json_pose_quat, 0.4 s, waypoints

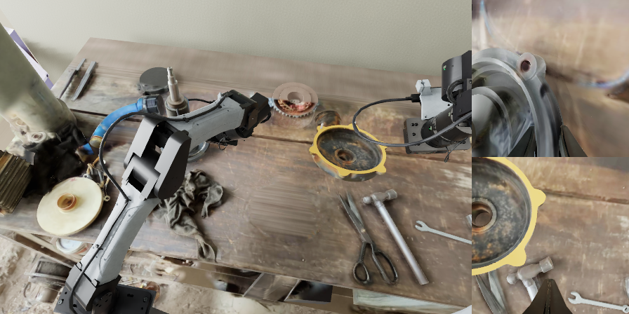R 399 -318 213, 41 -12 -91, 10 -98 18, 0. L 476 181 31, 32 61 -73, 32 -79 -52, 18. Camera -21 8 709, 54 10 -84, 17 -98 0
{"right": {"position": [0.399, -0.318, 0.213], "rotation": [0.076, 0.974, 0.066, 0.204], "gripper": 0.000}, "left": {"position": [0.476, 0.181, 0.031], "rotation": [0.306, -0.923, -0.107, -0.207], "gripper": 0.018}}

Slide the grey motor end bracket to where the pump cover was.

{"right": {"position": [0.400, -0.318, 0.213], "rotation": [0.072, 0.974, 0.067, 0.204]}, "left": {"position": [0.481, 0.139, 0.056], "rotation": [0.265, -0.929, -0.052, -0.254], "gripper": 0.000}}
